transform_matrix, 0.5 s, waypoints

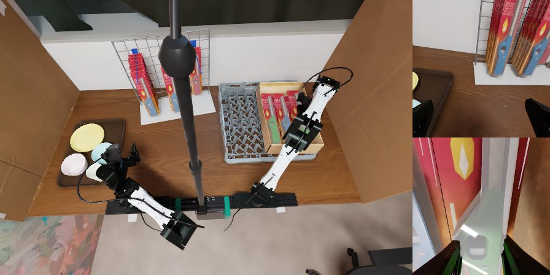R 356 -521 157, 1 -1 -100, -4 -100 1, 36. L 223 337 200, 99 6 -13, 7 -99 12, 91. Camera -186 -19 976, 49 -1 -87, -4 -100 -1
right matrix: 0.999 -0.041 0.008 0.356 -0.041 -0.999 -0.010 -0.521 0.009 0.010 -1.000 0.157; gripper: 0.036
left matrix: 0.125 0.073 0.989 0.223 0.129 -0.990 0.057 0.337 0.984 0.121 -0.133 0.200; gripper: 0.091

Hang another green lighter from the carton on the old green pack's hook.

right matrix: 0.977 -0.064 0.206 0.353 -0.033 -0.988 -0.152 -0.508 0.213 0.142 -0.967 0.255; gripper: 0.000
left matrix: 0.126 0.071 0.989 0.223 0.129 -0.990 0.055 0.337 0.984 0.121 -0.134 0.200
